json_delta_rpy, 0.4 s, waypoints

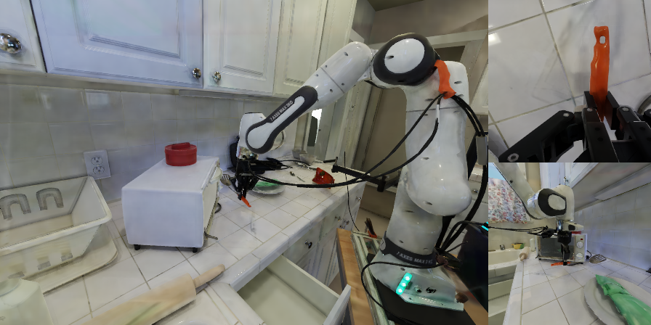R 558 -73 61, 5 7 -100, 68 73 8, 15. Camera 326 628 448, 30 -90 -30, -94 -33 6

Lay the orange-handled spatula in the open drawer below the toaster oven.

{"arm": {"position": {"x": -123.3, "y": 94.3, "z": 34.8}, "rotation": {"roll": -1.8, "pitch": 5.0, "yaw": 2.8}, "grip": 0.00}}
